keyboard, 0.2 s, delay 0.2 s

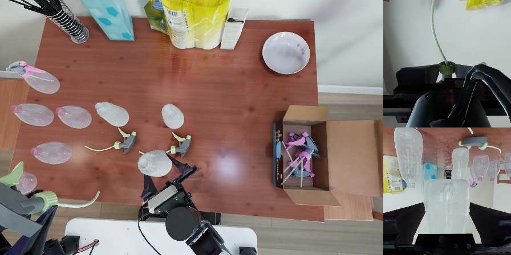R -127 529 -3, -55 27 79, -82 1 -58, 72. L -207 242 -53, 66 10 75, -75 0 66, 28. Camera 713, -6 98 19, 100 6 0

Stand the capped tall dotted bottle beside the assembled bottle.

R> a7 r2 s4 q1 x41 L> d2 w1 x28
